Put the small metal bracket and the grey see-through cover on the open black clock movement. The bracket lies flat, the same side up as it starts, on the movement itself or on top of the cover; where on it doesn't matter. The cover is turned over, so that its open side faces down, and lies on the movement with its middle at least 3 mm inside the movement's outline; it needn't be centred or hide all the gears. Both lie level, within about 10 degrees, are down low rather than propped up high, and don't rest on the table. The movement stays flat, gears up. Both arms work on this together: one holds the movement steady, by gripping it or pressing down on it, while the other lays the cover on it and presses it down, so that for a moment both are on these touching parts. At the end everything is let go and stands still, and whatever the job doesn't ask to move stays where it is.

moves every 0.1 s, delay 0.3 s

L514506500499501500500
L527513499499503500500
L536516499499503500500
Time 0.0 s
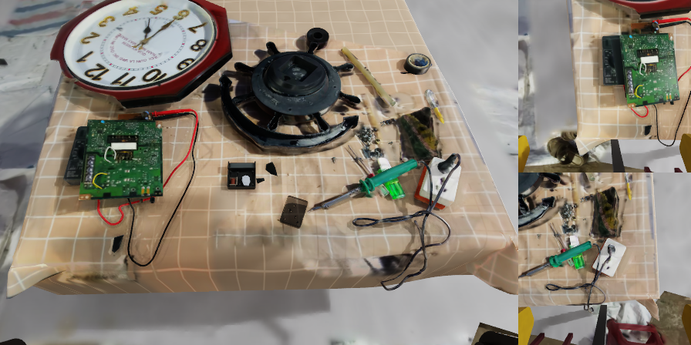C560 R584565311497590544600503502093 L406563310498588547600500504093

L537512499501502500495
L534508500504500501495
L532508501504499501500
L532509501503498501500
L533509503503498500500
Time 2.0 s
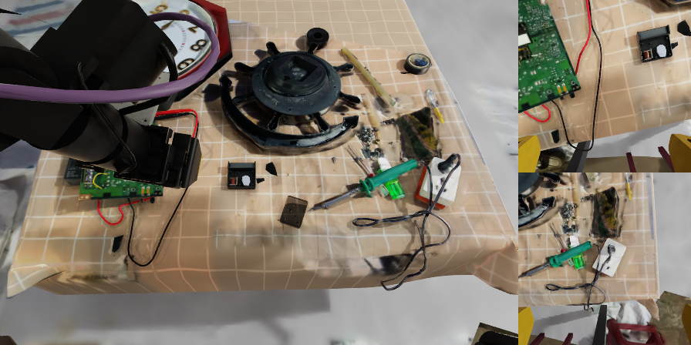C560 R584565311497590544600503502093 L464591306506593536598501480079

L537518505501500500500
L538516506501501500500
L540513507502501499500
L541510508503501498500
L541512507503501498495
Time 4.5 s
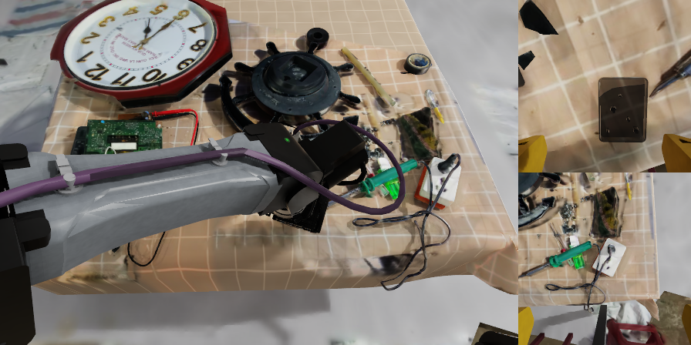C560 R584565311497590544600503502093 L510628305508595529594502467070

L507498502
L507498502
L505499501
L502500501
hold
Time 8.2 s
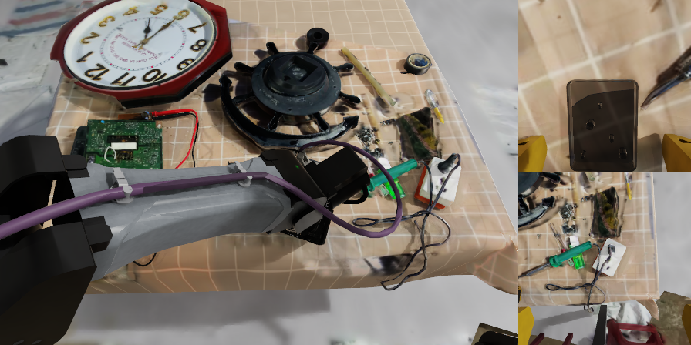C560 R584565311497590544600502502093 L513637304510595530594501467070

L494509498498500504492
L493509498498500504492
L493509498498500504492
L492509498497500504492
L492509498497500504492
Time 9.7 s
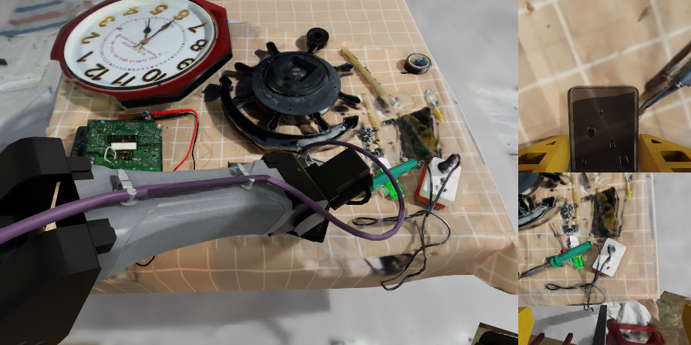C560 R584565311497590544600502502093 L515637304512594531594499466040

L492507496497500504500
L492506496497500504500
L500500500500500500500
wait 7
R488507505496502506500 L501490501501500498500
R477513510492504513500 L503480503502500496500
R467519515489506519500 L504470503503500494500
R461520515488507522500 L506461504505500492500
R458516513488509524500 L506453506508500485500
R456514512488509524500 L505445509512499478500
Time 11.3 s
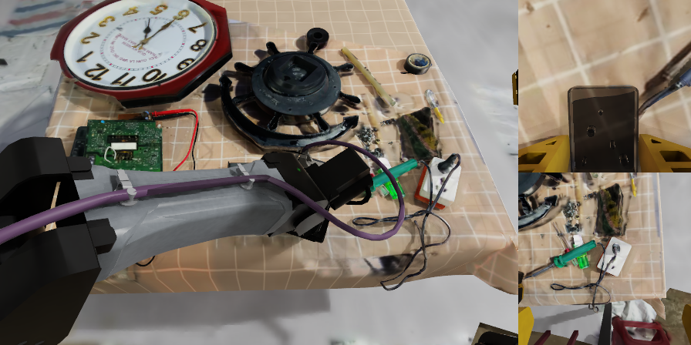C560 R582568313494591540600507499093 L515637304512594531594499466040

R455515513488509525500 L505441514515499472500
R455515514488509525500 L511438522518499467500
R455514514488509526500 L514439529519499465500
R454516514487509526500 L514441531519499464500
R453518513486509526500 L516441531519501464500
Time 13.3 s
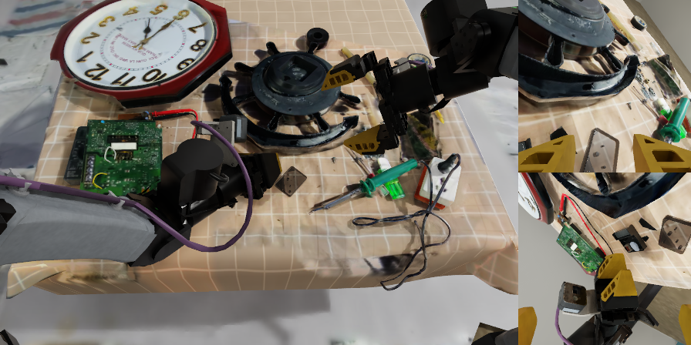C560 R527598333420559511543570442089 L502618326565533568571440462032

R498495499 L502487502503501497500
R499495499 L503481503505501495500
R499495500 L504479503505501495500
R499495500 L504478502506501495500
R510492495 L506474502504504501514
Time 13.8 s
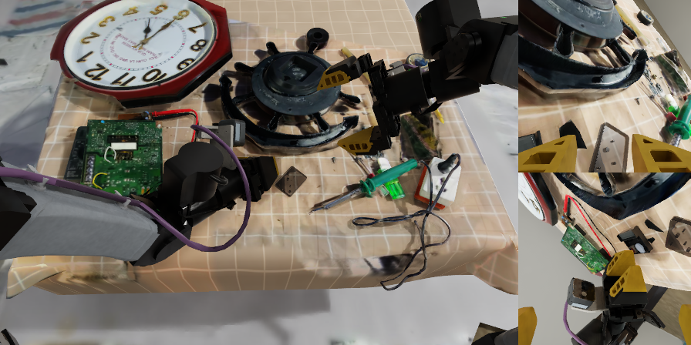C560 R526599333419558511542570442089 L501622326564538567572441464031

R521489491 L507470502502507507500
R530486487 L511467502501509512500
R533481484 L517461503501511513494
R531476480502497502500 L519467500500513515500
R528473478502496503500 L518478496497514518500
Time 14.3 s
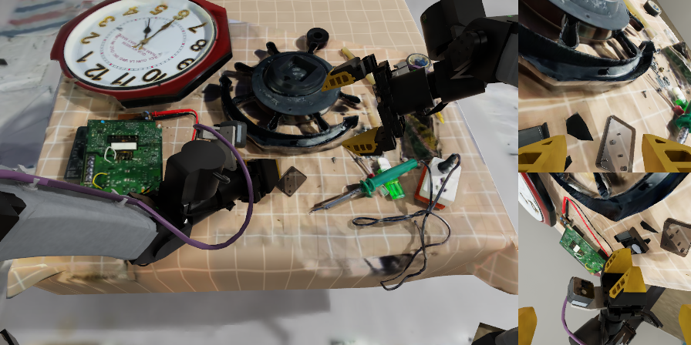C560 R530600333420559511542569441089 L501623326562543565575444465044

R528473476502496504500 L517486492496515520509
R528475476501496504500 L519487490496516520509
R527475474501496504500 L519490490495516520510
R525475475501496504500 L517496491494515519505
R515478478501496504500 L512503491495512515500
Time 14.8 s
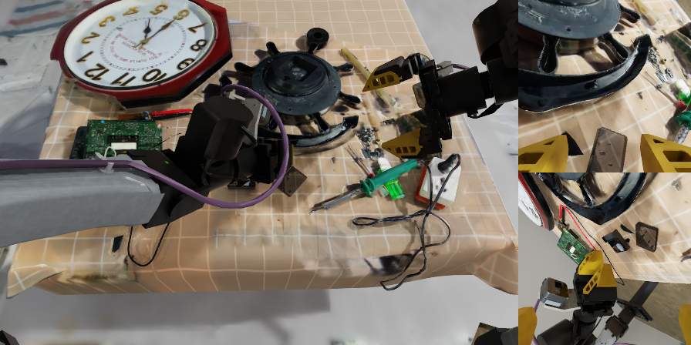C560 R544596329421560513542568440089 L506616329558558558582460459045

R504482482500497505500 L509508489494511516505
R496485486500497505500 L511507490494512518505
R495486489500498505500 L515503494494513519507
R494486491500498504500 L514502495495513519505
R495486492500499504500 L508505494495512519500
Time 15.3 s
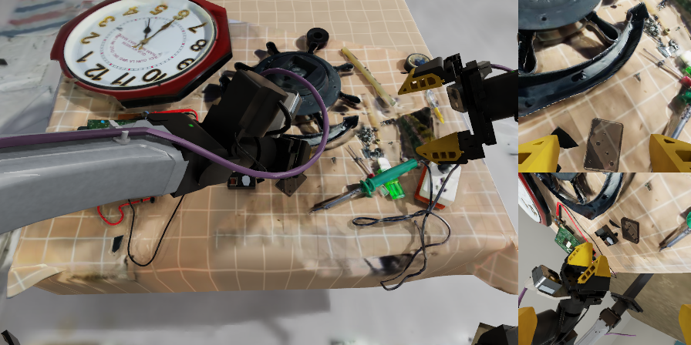C560 R554593325421560512543569442089 L511616327550573547583475450055

R495487494500499504500 L502508493495510519500
R497490496 L500508493496509517500
R498494498 L498506494496508516500
L498505496497508515500
L499504497497508514500
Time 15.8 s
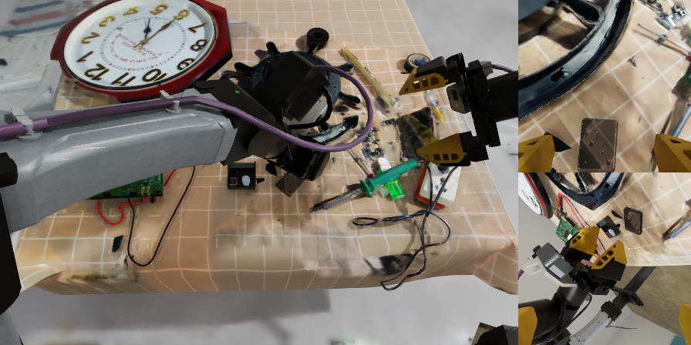C560 R553591323419558511542570442089 L516619327539585535580488441060

L499502497498507511500
L498499496499505508500
L498496495499504505500
L500493497500503503500
L502492499
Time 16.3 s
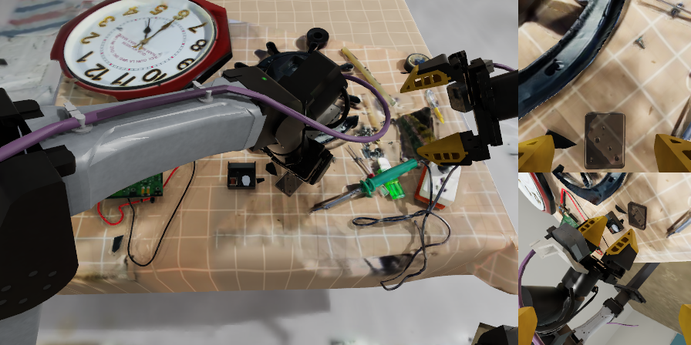C560 R552589322418557510541570442089 L516623327528592529577497436060

L503492500
L503494500
L502498499
hold
hold
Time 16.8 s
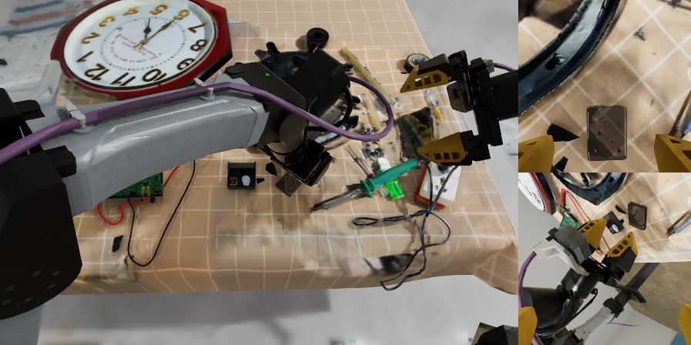C560 R552589322418557510541570442089 L516622326526593528575499434060

hold
hold
hold
hold
hold
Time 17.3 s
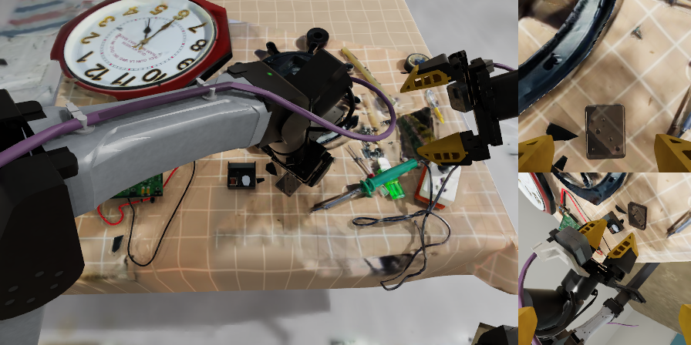C560 R552589322418557510541570442089 L516622325525593528574500433060

L500504500
L499510500
L499515499499499500500
L498521498
L498525497498499501500
L497527497
L499520498
L499518498499499500500
L500516498
L499518498499499500500
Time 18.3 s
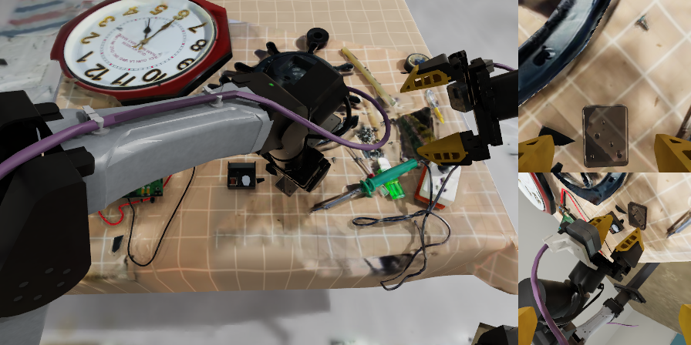C560 R552589322418557510541570442089 L516626325524593527574500433060

L498517497
L498517497
L498516497498498500500
L498517497
L498517497
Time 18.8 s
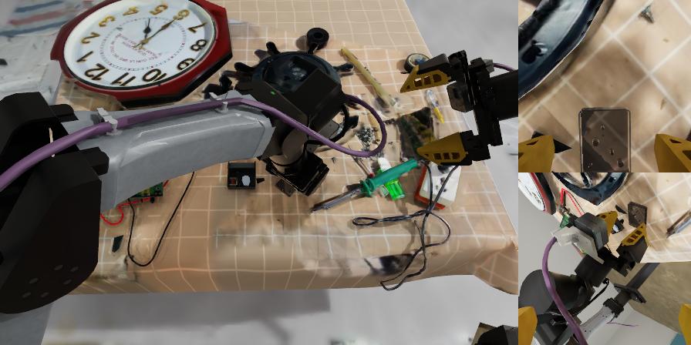C560 R552589322418557510541570442089 L516630325523594526574500433060

L498515497
L498512497
L499510497
L498509497
L498509497
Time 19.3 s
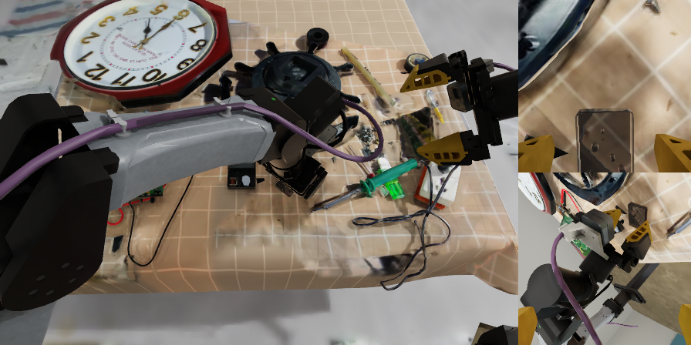C560 R552589322418557510541571443089 L515633325522594525574500433060

L498509497
L499507498
L500504499
L501502500
hold
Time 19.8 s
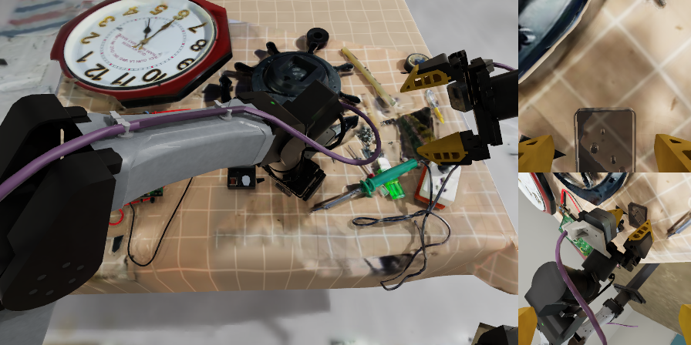C560 R552589322418557510541571443089 L515635324522594525575500434060

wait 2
L499503499499501501500
L499507498
L499510498499500502500
L498511498
L499509499
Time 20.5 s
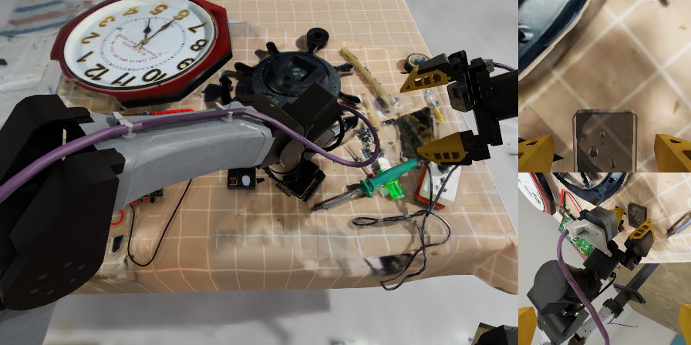C560 R552589322418557510542571443089 L515636324522594525576500435060

L499509498
L498510498498501502495
L497510497498501502495
L497510497498501503492
L496510496498501503492
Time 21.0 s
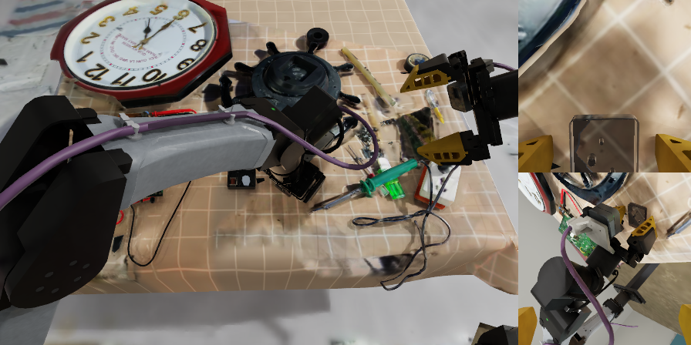C560 R552589322418557510542571443089 L515637325523594526576499435060

L496510496498501503492
L495510496498501503492
L495510495497501503492
L494510495497501504492
L494510495497501504492
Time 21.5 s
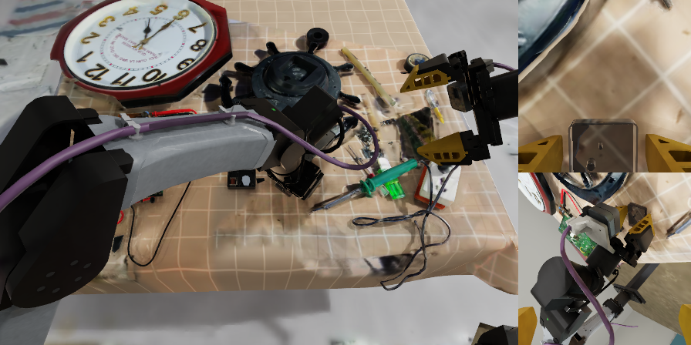C560 R552589322418557510542571443089 L516637325523594526576499435047

L494510495497501504492
L494510495497501504495
L494510495497500504495
L494510495497500504506
L494509495497501504500
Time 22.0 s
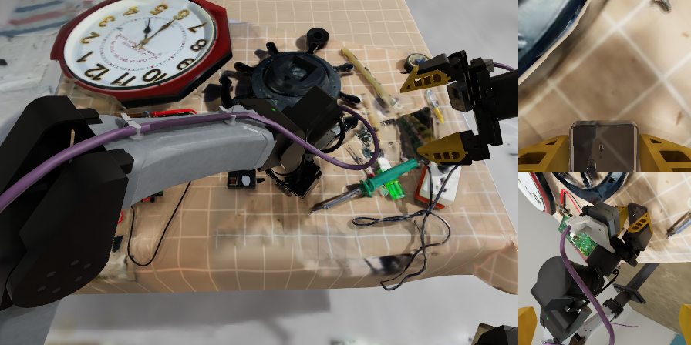C560 R552589322418557510542571443089 L516637325524593527576499435040

L494508495497501504500
L494507494497501504500
L500500500500500500500
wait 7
L501490501501500498500
L503480502503500497500
L504470504504500495500
L505461505506500493500
L505461504506500494500
L505462504506500494500
L505463505505500494500
L505465504505500494500
L505466504505500494500
L505466504505500494500
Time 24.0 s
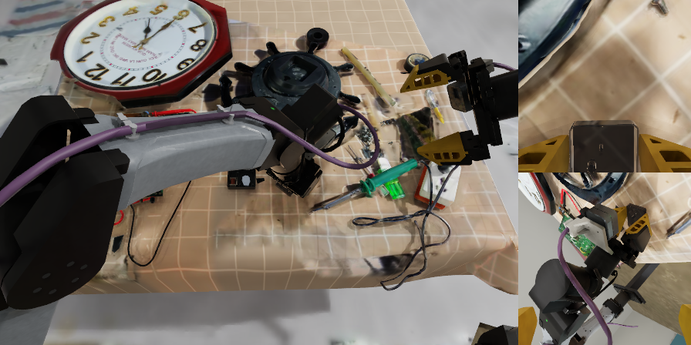C560 R552589322418557510542571443089 L516636325524593527576499435040

L505469504505500495500
L503478502503500496500
L502490501
hold
L500503500
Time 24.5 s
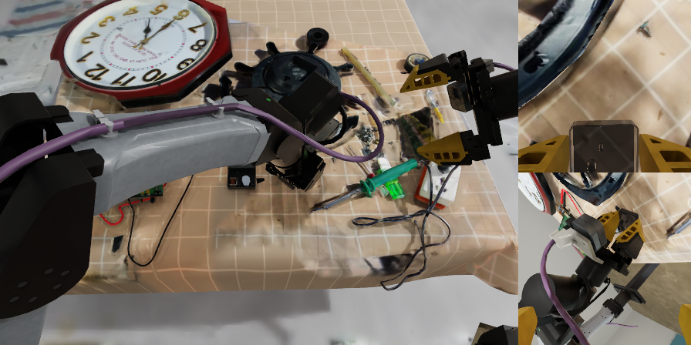C560 R552589322418557510542571443089 L517629326528591530576498435040

L500503500
L500503500
L500503500
L500502500
L500502500
L500502500
L500502500
L500502500
L500502500
L500502500
L500502500
L500502500
L500502500
L500502500
R499501501500502501500 L500491501501500496500
R497502502500503503500 L500481501502499491500
R494505504500504505500 L500476501504498485500
R491506504499504507500 L502470501506498478500
R487506505500504508500 L505463505509498473500
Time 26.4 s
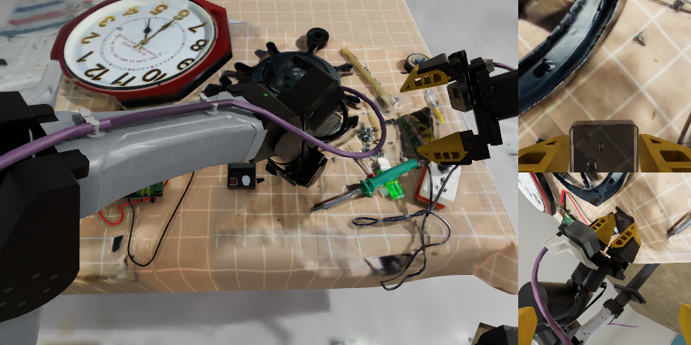C560 R553589323418557511541571442089 L517627326529590531576498435040

R485504507501504509500 L508458511510498470500
R481505507501504509500 L509458513511497469500
R479503507501504509500 L509458513511498468500
R478502508502504509500 L509458511511498468500
R477500508503504509500 L508456511512498468500
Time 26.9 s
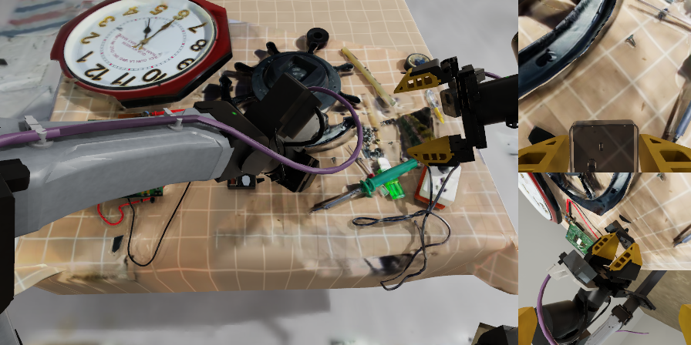C560 R551594326417554515535571438089 L515624324544583535577486437040

R476498508504504509500 L508454512512498467500
R476496508505504509500 L507452512513499467500
R475495508505504510500 L505450512513499467500
R475494509505504510500 L503449511514499468500
R474493508505503510500 L502448510514499469500
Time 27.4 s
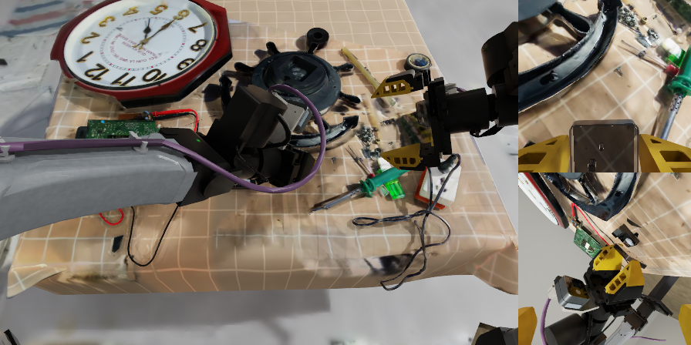C560 R544600328414549518526570434089 L515620325563565543574469440040

R474492507506503509500 L500448510514499469500
R474490505507503509500 L498449510514499469500
R473489504507504509500 L495451510514499470500
R474487503507504509500 L494456509514500471500
R474486503507504509500 L493463508513500473500
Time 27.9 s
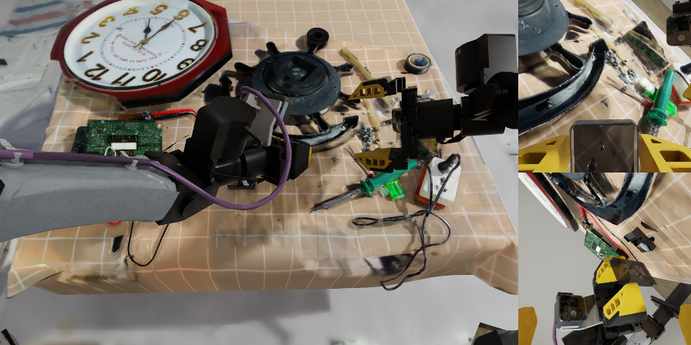C560 R536604331412542522517571431089 L515614328576542550565453440040

R482484504508503506500 L494475504510501480500
R485483503508504505500 L492481502509501482500
R487484502508504504500 L492481501509501483500
R486487499507504504500 L491482502508500484500
R488487499507503503500 L491485501507500487500
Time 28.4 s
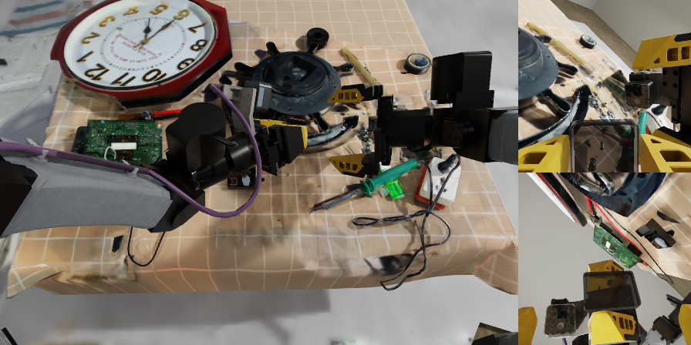C560 R527605331410535525508571430089 L514605332581516556554443438040

R490487499507502503500 L492486499506501490500
R491486499507501502500 L493488498506501493500
R490487497507501501500 L494492497505501495500
R489488496507501501500 L494495497504501497500
R491489496507501500500 L494497497504501498500
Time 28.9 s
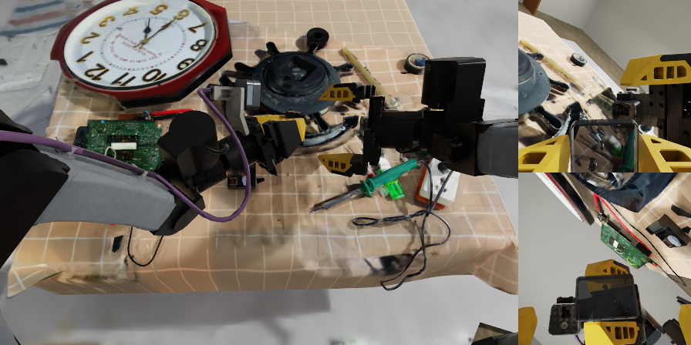C560 R523604331410532528503572430089 L513602334582503557547439436040

R494489497507501500500 L495497498503501498500
R497488498507501501500 L497496499503501498500
R498488498507501501500 L499496499
R498488497507500501500 L500497499
R498489497507500501500
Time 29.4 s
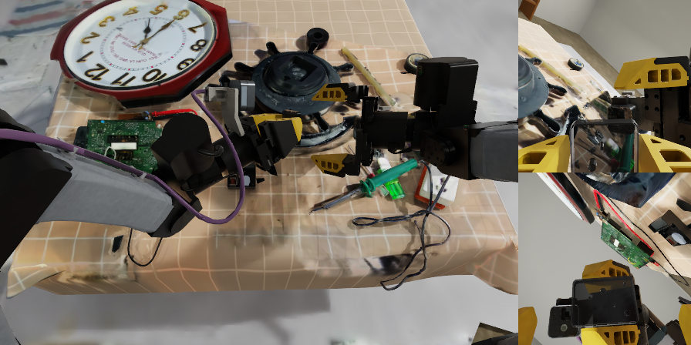C560 R520604331410532529503572430089 L512601333582500557545439435040

R498490498506500500500
R498494499504500500500
hold
hold
hold
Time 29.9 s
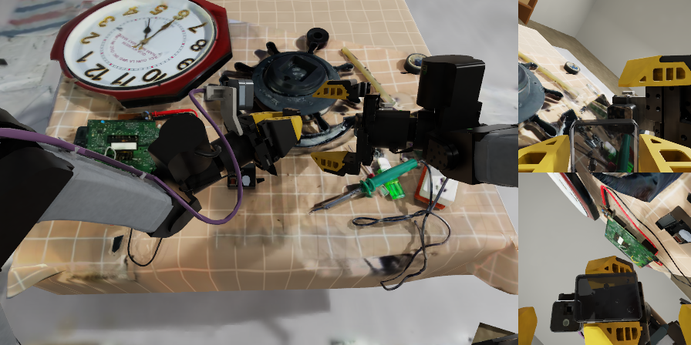C560 R519601330409530530503575434089 L511600333583497556543440433040

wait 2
R496501500
R491502499
R488502499
R488502500
R491502501
R492503502
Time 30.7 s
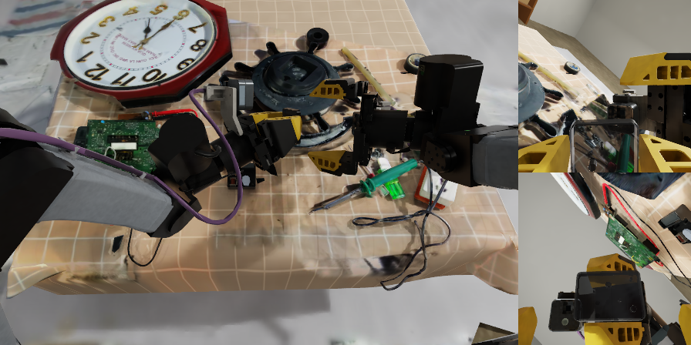C560 R518601330410530531503576435089 L511600333583497556543440433040

R493504501
R492504501
R494505501
R497505502
R500505503
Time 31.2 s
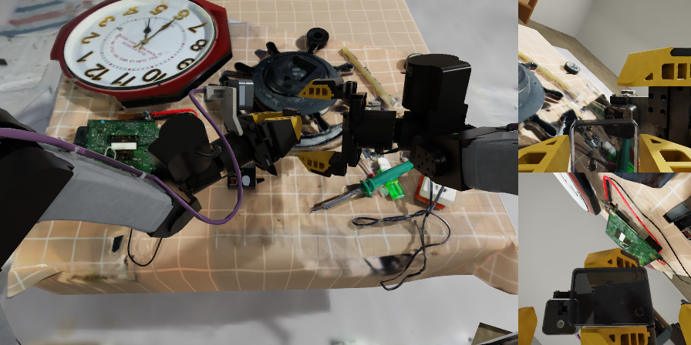C560 R513600329409529530503577436089 L511600333583497556543440433040

R500506502
R500506502
R500506502
R500506501
R500505501
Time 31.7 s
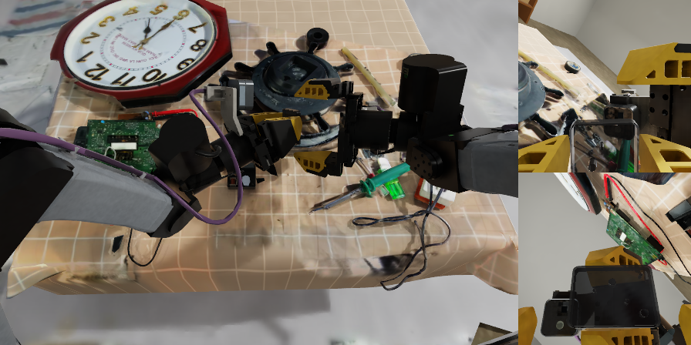C560 R512600329409529531503577436089 L511600333583498556543440433040

R500504500
R500502500
hold
hold
hold
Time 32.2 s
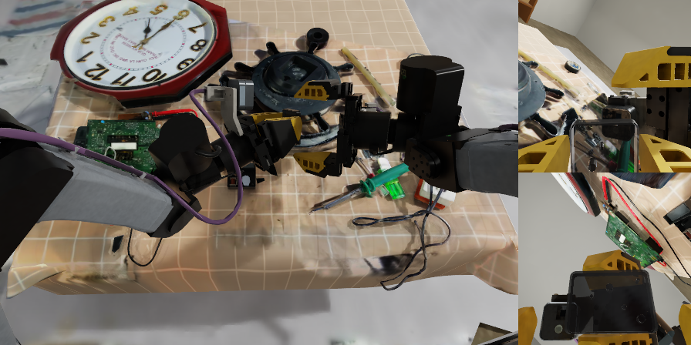C560 R512601330410530531503576435089 L511600333583498556544440433040

hold
R500500500501500500495
R500500500501500500495
R500500500501500500492
R500500500500500500492
R500500500500500500492
R500500500500500500492
R500500500500500500492
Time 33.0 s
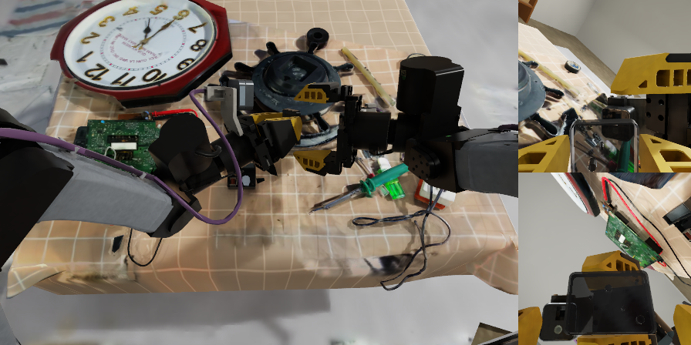C560 R512601330410530531503576435080 L511600333583498556544440433040

R500500500500500500492
R500500500500500500492
R500500500500500500492
R500500500500500500492
R500500500500500500492
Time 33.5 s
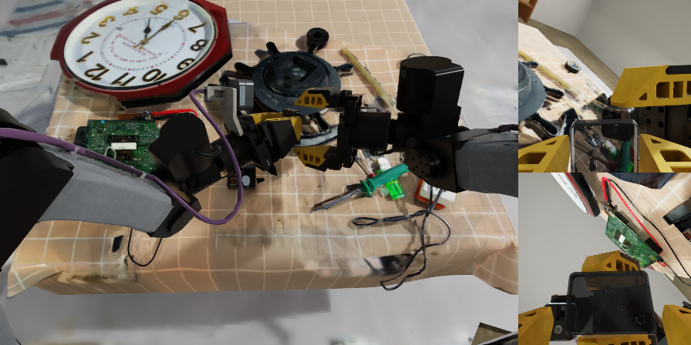C560 R512601330410530531503576435066 L511600333583498556544440433040

R500500500500500500492
R500499501501500500492
R500499501501500500495
R500499501500500500495
R500499501501500500506
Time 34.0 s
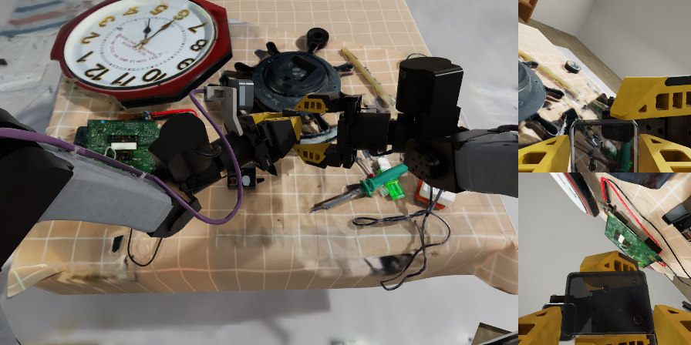C560 R512601329410530531503576435055 L511600333583498556544440433040

hold
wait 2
L500500499500500500514
L500500499500500500514
L500499499500500500509
L501499500
